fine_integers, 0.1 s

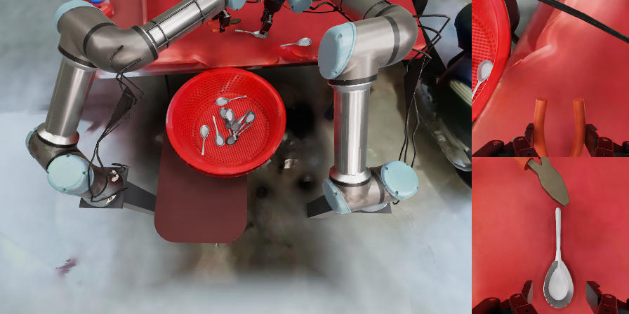R 717 -113 57, 2 25 -97, 100 -8 0, 65. L 679 76 103, -6 11 -99, 86 51 0, 60. Camera -178 -25 977, 30 2 -95, 2 -100 -1
71718,-11297,5723,-21739,-20010,-2781,6513,67948,7630,10333,-15081,-26295,-913,6040

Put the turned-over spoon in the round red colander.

71841,-11385,5298,-21768,-19989,-2815,6557,67944,7631,10313,-15090,-26285,-916,1981
